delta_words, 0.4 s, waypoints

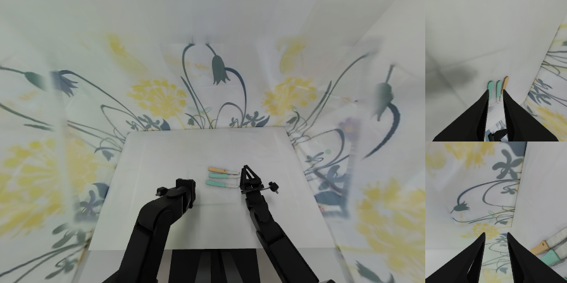R 145 504 147, -18 2 98, 1 100 -2, 39. L -85 550 91, 18 85 49, 1 -50 87, 25. Base. Camera 641, 1 87 49, 100 -1 0

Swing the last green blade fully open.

done
